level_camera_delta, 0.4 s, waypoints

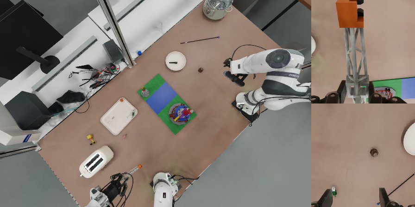R 467 759 331, 8 95 31, -82 -12 57, 68. L -198 881 -360, 44 85 30, -55 -1 84, 31. Camera 1181, 0 99 14, 100 0 0

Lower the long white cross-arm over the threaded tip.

R507564624483566512500 L600417596496492503469
